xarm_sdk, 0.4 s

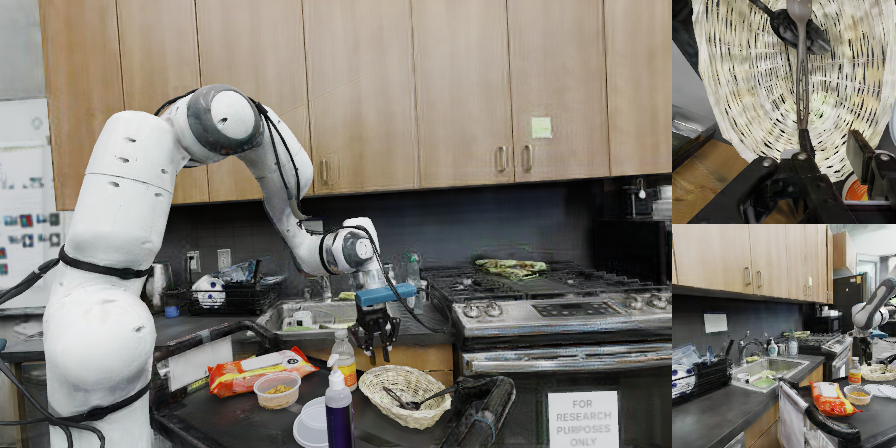R 538 -116 97, -9 -16 -98, -80 60 -3, 32. Camera -174 -537 459, 81 59 -3, 59 -81 -7
arm.set_servo_cartesian([538.4, -116.1, 96.9, -178.3, -10.5, -127.2])
arm.set_gripper_position(310)

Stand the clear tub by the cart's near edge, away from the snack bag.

arm.set_servo_cartesian([438.3, -3.8, 129.3, -175.7, -5.8, -128.9])
arm.set_gripper_position(313)
